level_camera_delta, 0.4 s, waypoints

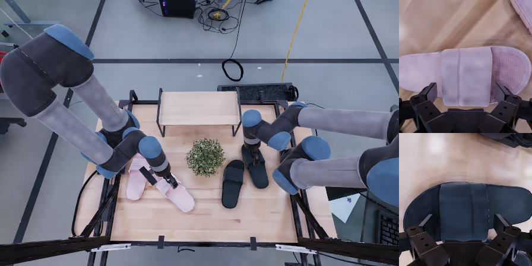R 255 980 320, 21 95 -24, 14 -28 -95, 85. L -158 980 198, 13 96 -26, -68 28 68, 85. Camera 1038, -1 91 42, 100 1 0

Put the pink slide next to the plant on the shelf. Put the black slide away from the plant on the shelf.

R500503498500500500459 L500504500501501500458
